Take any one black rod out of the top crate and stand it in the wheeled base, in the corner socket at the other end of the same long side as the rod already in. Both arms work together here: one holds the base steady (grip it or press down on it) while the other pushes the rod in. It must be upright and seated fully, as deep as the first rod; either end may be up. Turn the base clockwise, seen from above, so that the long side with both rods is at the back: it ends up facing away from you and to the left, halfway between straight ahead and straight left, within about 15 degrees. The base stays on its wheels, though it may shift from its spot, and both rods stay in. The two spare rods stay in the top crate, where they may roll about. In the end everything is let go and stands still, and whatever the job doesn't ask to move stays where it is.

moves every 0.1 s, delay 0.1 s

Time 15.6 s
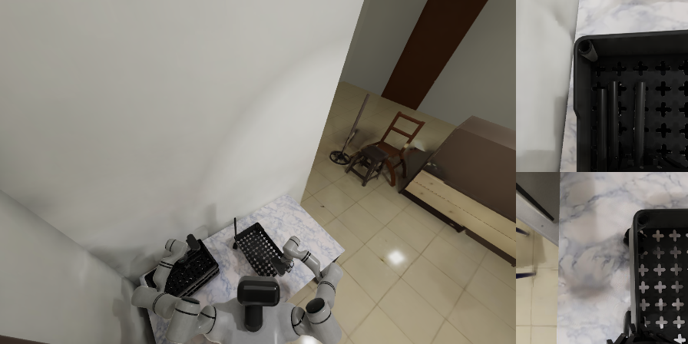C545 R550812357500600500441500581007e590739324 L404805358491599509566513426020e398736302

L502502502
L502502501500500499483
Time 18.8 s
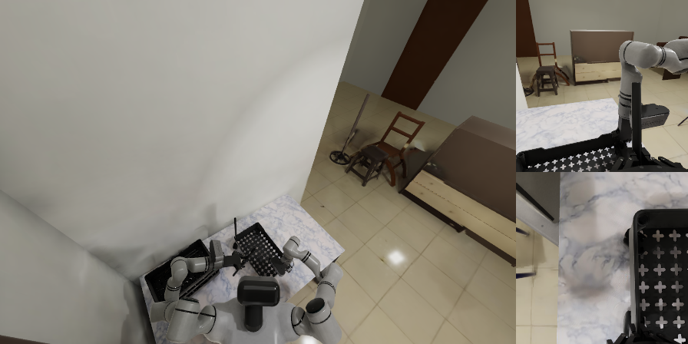C545 R550812357500600500441500581007e590739324 L499750347586542528532497405011e416755291

L541504485507505477490e547517445
L535505486506504479490e532505456
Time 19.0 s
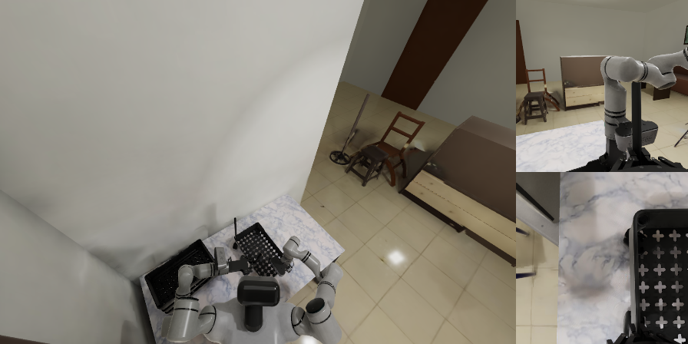C545 R550812357500600500441500581007e590739324 L509751342594525525526499403011e427761280

L525507489504503483490
L520506491503503486490
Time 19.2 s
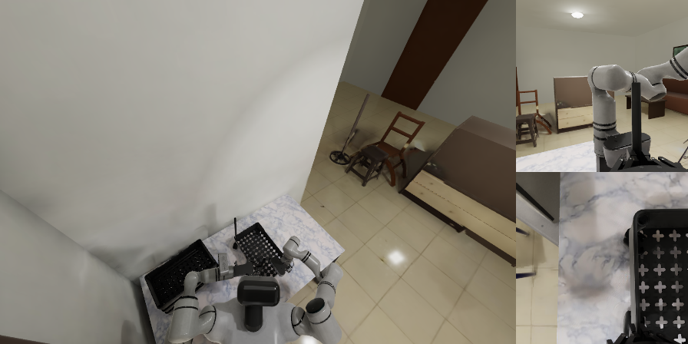C545 R550812357500600500441500581007e590739324 L516753339597511522522500402011e433762272

L512507495502501492490e501498491
L507510497500500496490e489497494
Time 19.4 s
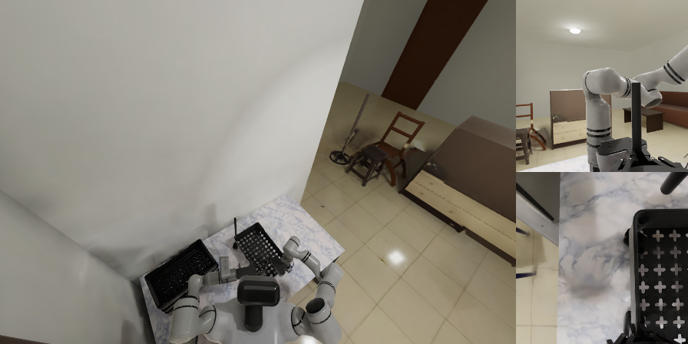C545 R550812357500600500441500581007e590739324 L520754337598502520520501402011e437762269

L500509500
L499504501
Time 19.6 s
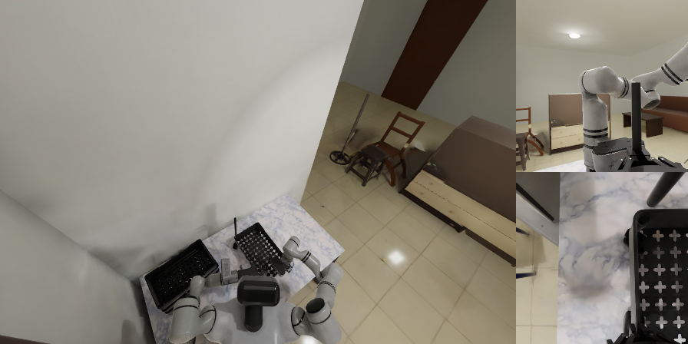C545 R550812357500600500441500581007e590739324 L521756337598500520520500402011e435762268

hold
hold
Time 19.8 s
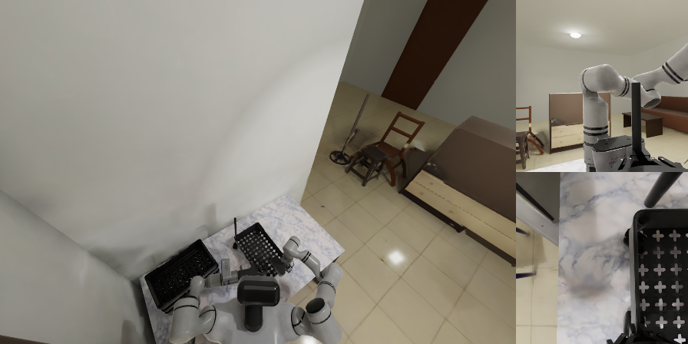C545 R550812357500600500441500581007e590739324 L521756337598500520520500402011e435761268

L500502501
L502505503
L502505503e485498505
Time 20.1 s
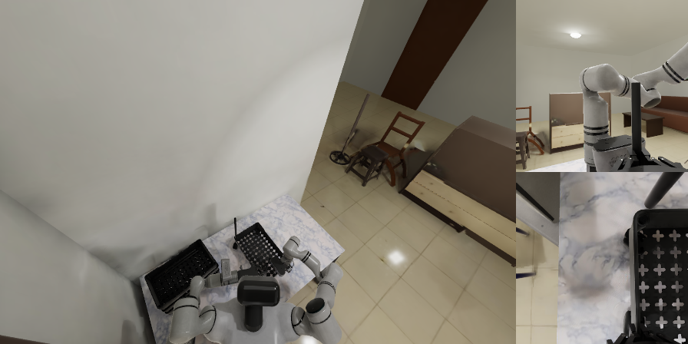C545 R550812357500600500441500581007e590739324 L521757337598500520520500402011e434761268

L503504503e481497506
L501507502
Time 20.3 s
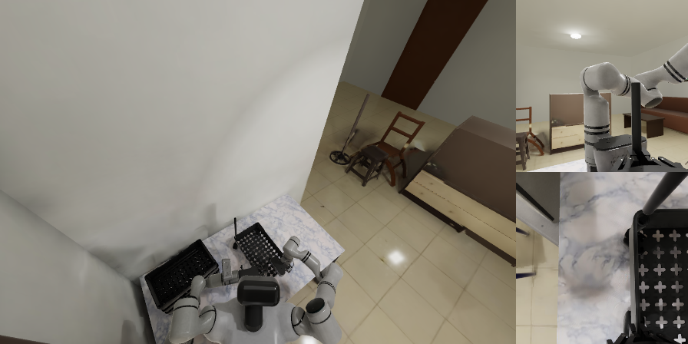C545 R550812357500600500441500581007e590739324 L522757337598500521521500402011e432761269

L501506502
L501505502e487497505
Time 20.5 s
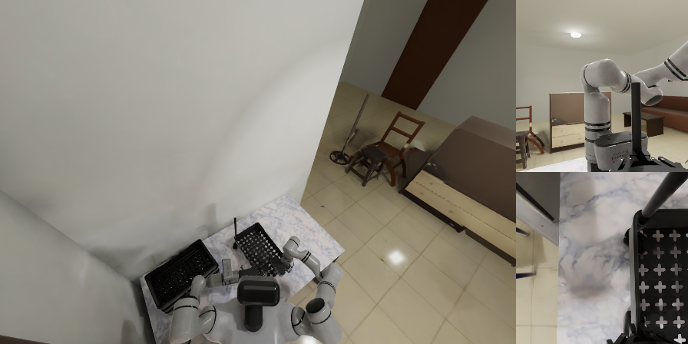C545 R550812357500600500441500581007e590739324 L522759338598500521521500402011e430761269

L501506501e484496506
L499507501
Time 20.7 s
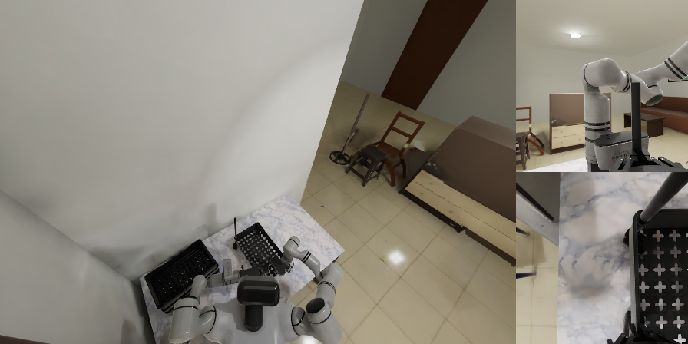C545 R550812357500600500441500581007e590739324 L522760338598500521521500402011e428760270

L500507501
L500507501
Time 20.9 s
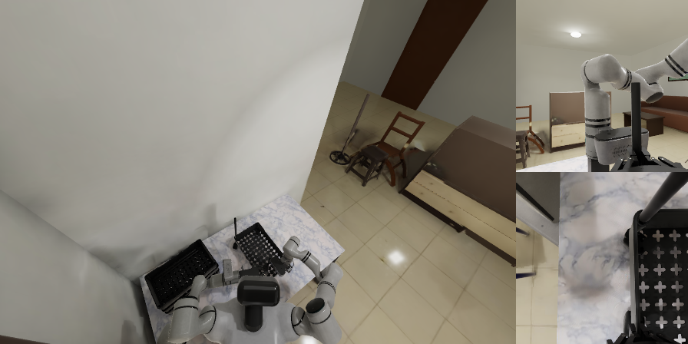C545 R550812357500600500441500581007e590739324 L522761338598500521521500402011e427760271

L500505500e490497505
L500505500e488497505
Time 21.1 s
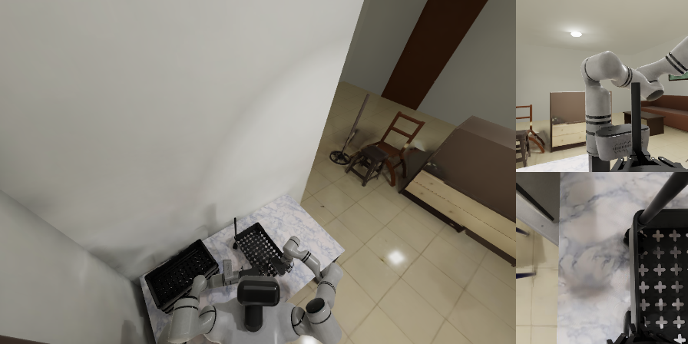C545 R550812357500600500441500581007e590739324 L522762338598500521521500402011e426760271

L499508501
L499507500
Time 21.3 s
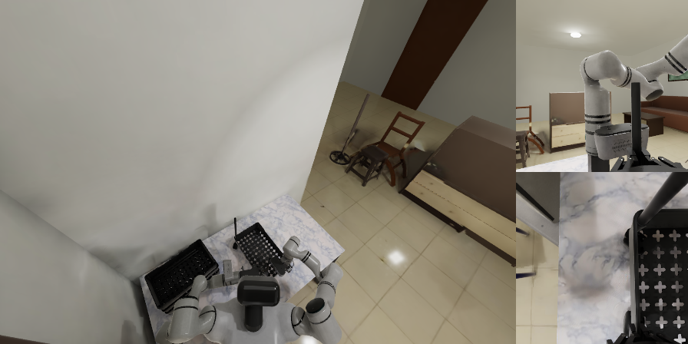C545 R550812357500600500441500581007e590739324 L522764338598500521521500402011e424759272

L500505500
L500506500e494498504
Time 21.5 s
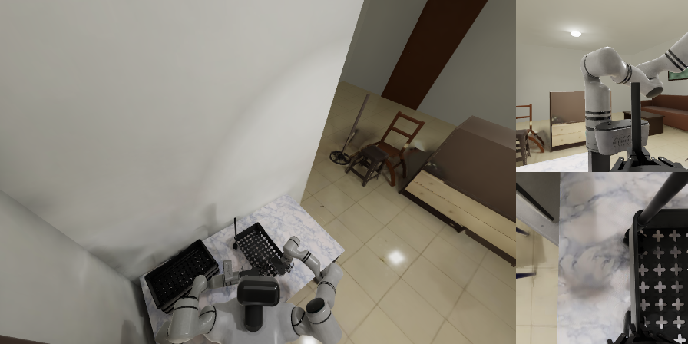C545 R550812357500600500441500581007e590739324 L522765338598500521521500402011e424759272

L500506500e492498505
L499507501
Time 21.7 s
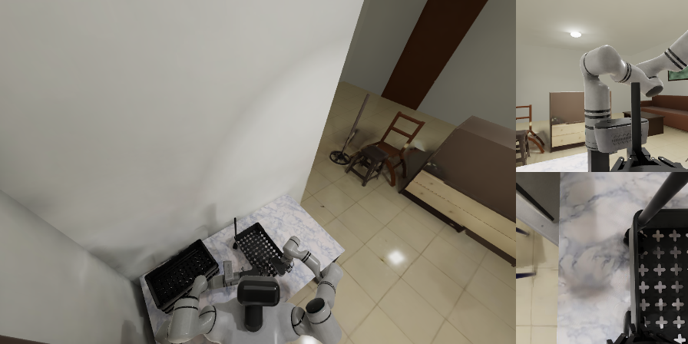C545 R550812357500600500441500581007e590739324 L522766338598500521521500402011e423759272

L499507501
L500506500
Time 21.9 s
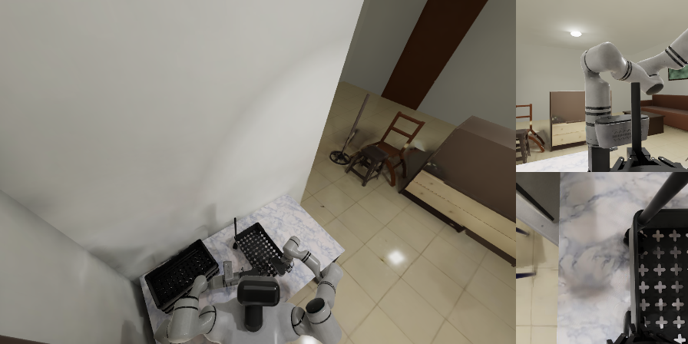C545 R550812357500600500441500581007e590739324 L522767338598500521521500402011e423759273

L500505500
L500505500e495499504
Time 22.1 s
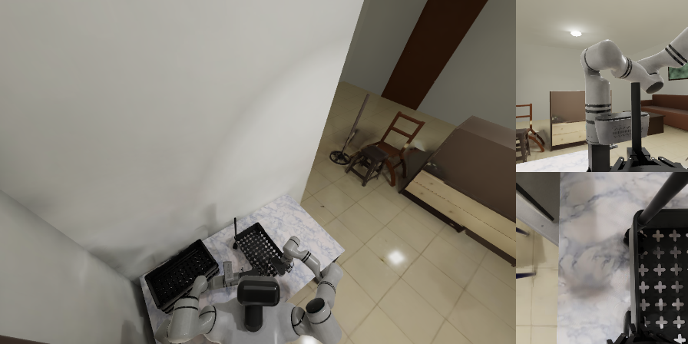C545 R550812357500600500441500581007e590739324 L522768338598500521521500402011e423759273

L500506500e494498505
L499508500
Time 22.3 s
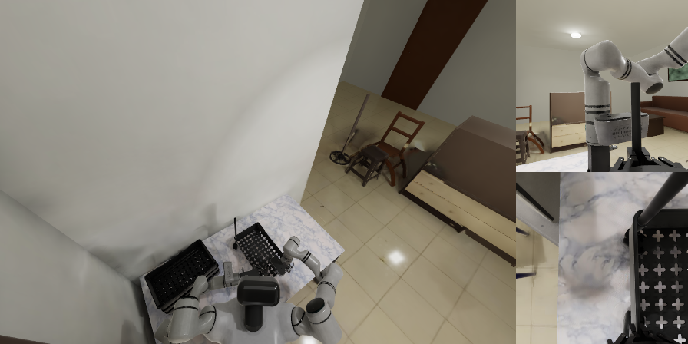C545 R550812357500600500441500581007e590739324 L523768338598499521521500402011e422759273

L499510500
L500500500500500500490
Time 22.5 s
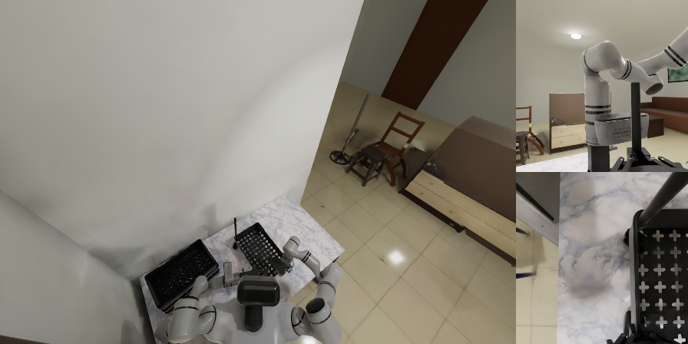C545 R550812357500600500441500581007e590739324 L523768338598498520520500402011e422759274

hold
hold
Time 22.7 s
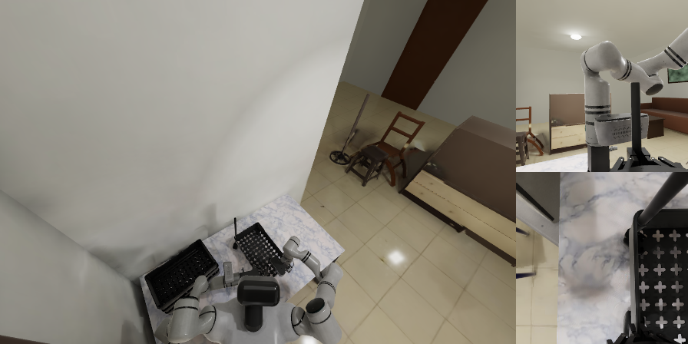C545 R550812357500600500441500581007e590739324 L523768338598498520520500402011e422759274

hold
hold
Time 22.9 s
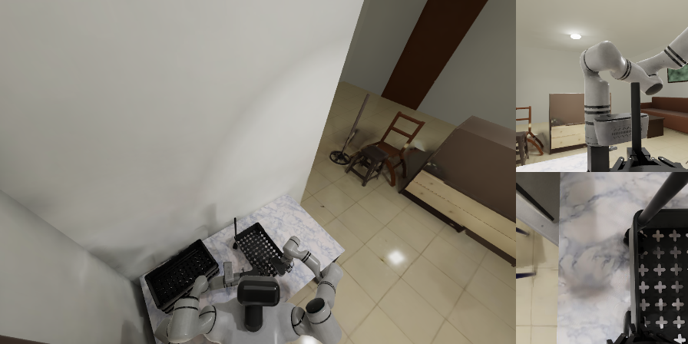C545 R550812357500600500441500581007e590739324 L523768338598498520520500402011e422759274

R500500499500501500494 L499501500500500500530
R501500497500503500494 L500501500500500500530
R504500493500506500494 L500501500500500500525
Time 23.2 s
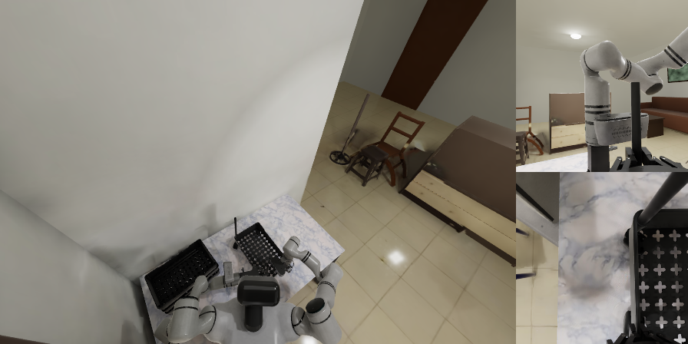C545 R550812357500600500442500582007e590739324 L523768338598498520520500402024e422759274

R506500490500509500494 L500499500500500500507
R508500486500513500494 L494497500
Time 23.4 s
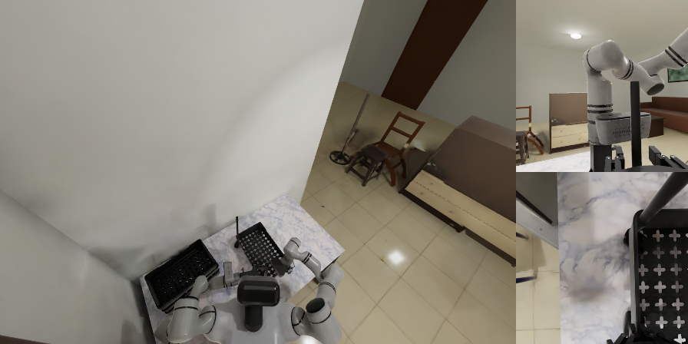C545 R551812355500600500446500584007e591740323 L523769338598499520520500402039e422759274

R510500483500516500494 L487495501
R508500482500517500494 L477492505500500500511e482492503
